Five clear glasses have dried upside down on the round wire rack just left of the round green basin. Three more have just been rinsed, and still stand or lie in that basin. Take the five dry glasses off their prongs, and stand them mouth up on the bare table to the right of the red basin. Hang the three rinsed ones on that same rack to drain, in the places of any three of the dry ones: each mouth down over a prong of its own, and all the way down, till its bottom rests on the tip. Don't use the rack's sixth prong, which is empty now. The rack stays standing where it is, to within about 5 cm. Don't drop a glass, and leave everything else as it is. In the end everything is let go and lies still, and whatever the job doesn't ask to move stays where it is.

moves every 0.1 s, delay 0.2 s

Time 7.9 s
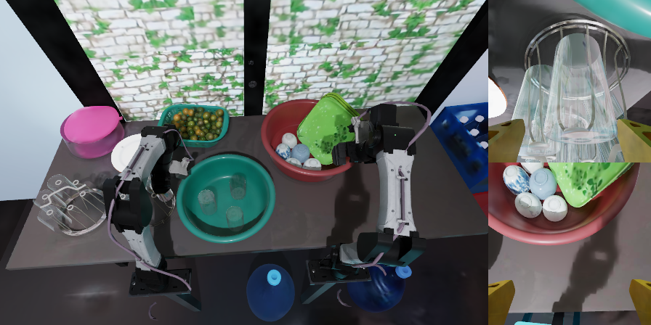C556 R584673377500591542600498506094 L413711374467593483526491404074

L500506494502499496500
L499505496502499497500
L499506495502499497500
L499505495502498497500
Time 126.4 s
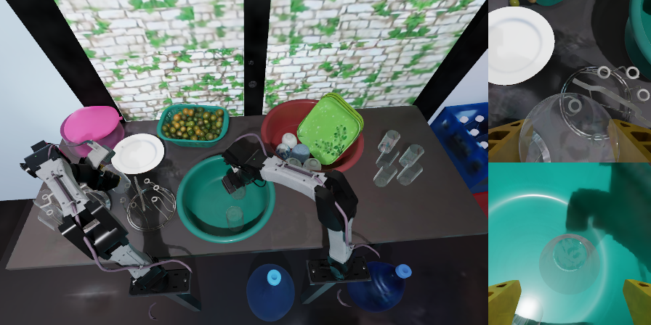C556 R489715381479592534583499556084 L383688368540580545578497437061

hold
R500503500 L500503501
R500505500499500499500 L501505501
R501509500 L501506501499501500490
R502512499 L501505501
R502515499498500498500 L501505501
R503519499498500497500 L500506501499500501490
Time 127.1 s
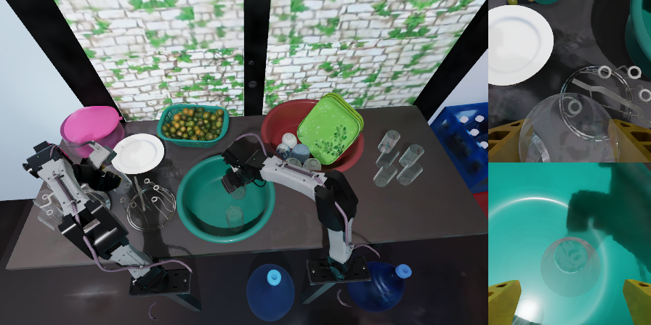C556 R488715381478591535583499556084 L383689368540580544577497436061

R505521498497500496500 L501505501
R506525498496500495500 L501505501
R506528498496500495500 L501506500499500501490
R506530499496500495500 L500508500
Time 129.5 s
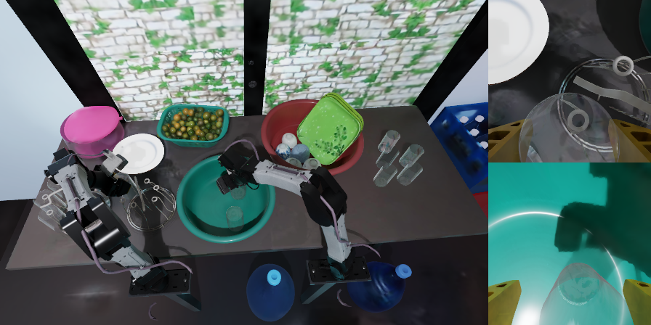C556 R482725386474589537583501556084 L384705370537583541577497436061

R511522495496500495500 L500508500
R511522496496500495500 L500507500
R512522496496500495500 L500508500
R509518496496500496500 L500508500
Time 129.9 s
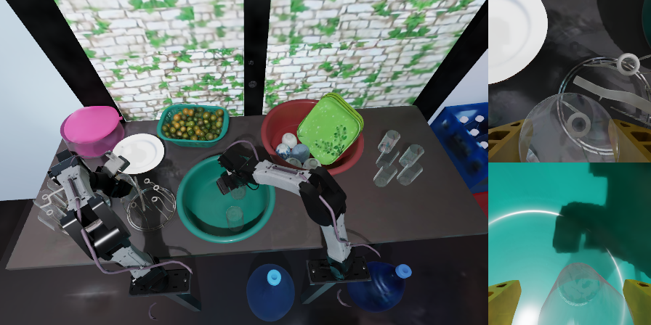C556 R482726386475589537583501556084 L384707371537584541577498436061

R507512498497500497500 L500508500498499501490
R504505500 L500508500
R502502499 L500509500
R501502498 L500510499
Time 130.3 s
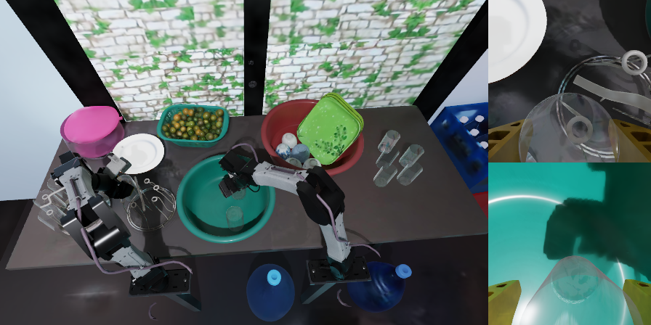C556 R484731385478591535583499556084 L385710371536584540577498436061

R501502498 L500510500
R500502498 L500509500
L500509500
L499509500
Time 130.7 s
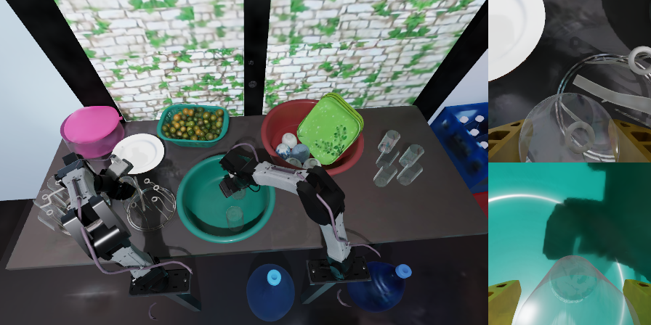C556 R485731385478591534583499556084 L385713371536584540577498436061

L499509499
L500510499
L500514498
L501516497
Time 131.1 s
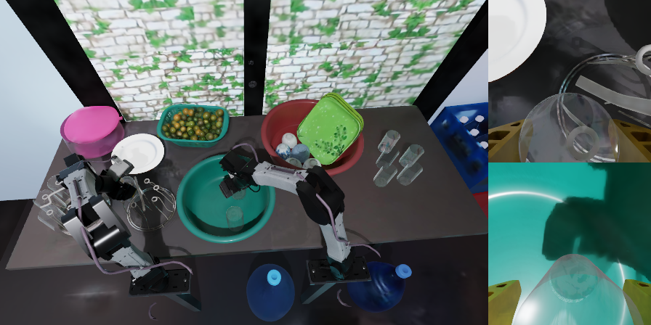C556 R485731385478592533583499556084 L385714372535584541577500436061

R500500500 L500500500500500500490
L500500500500500500490
hold
hold
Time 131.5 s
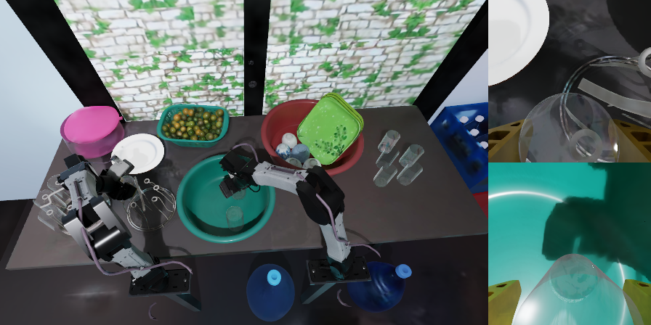C556 R485731385478592533583499556084 L385714373534583543577502436061

R500500500500500500460 L500501500500500500514
R500500500500500500460 L500501500500500500513
R500500500500500500460 L498497500500500500512
R500500500500500500460 L497495500
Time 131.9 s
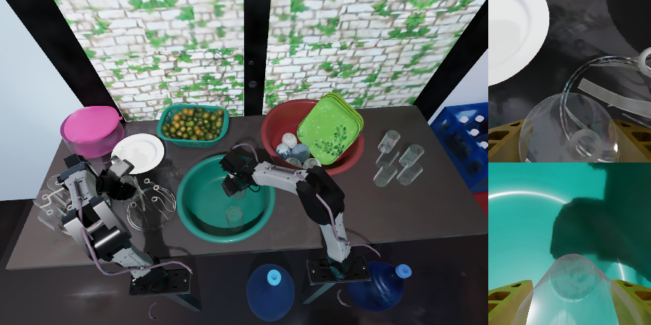C556 R485731385479592534583499556060 L385714373534583544577502436067

R498491501501500501460 L494487496499499500500
R496482503502500502460 L490480493499498500500
R495467502500500504490 L491461489503497499500
R493453501499500506490 L494447484506494498500
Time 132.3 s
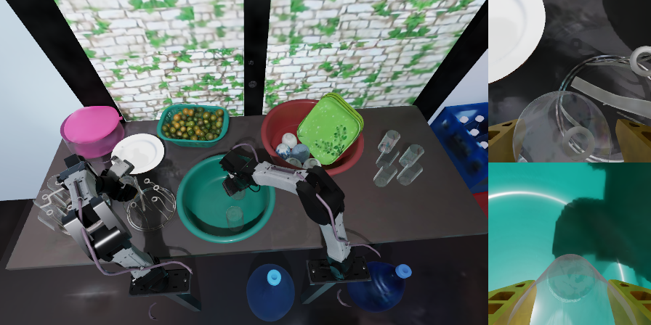C556 R485731385479592533583499556057 L386713371536584541577499436073

R485449503496501512490 L503449481511491494500
R478448506493503517490 L510456482514489491500
R475449503489504521490 L517465482515487486500
R473453499485504522490 L522474481514487482500
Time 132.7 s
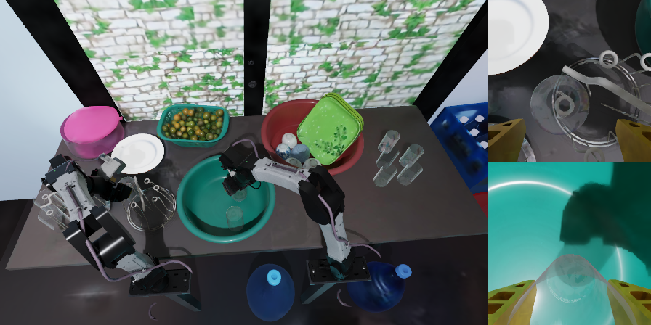C556 R485727383480594526582503556057 L386700365535580548581499442073

R471457494482504522490 L525475482514486479500
R469460492481504523490 L525474484515486479500
R467460490480504523490 L526473485516487479500
R468458489480504523490 L526473486516487478500
